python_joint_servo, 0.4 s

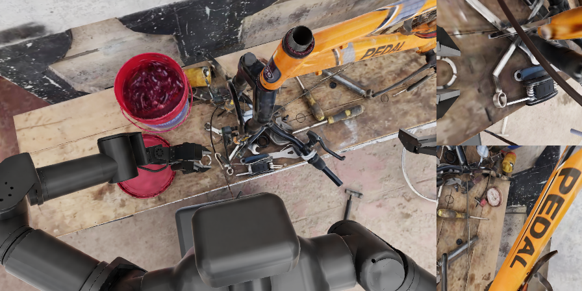R joints 70 -46 -116 -137 -90 70 34, 254 -436 336, 74 31 -60, 37 -93 -3, 107. L joints 83 129 47 -124 52 8 -18, 284 42 18, -12 -70 -70, -99 17 0, 39. Camera 165 24 969, 16 -3 -99, -19 -98 0
right.servo_j([1.220, -0.797, -2.017, -2.397, -1.572, 1.221, 0.589])
right.gripper.move(0.107)
left.servo_j([1.454, 2.250, 0.813, -2.157, 0.911, 0.143, -0.314])
left.gripper.move(0.039)

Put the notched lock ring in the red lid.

left.servo_j([1.420, 2.239, 0.816, -2.185, 0.933, 0.174, -0.326])
left.gripper.move(0.000)
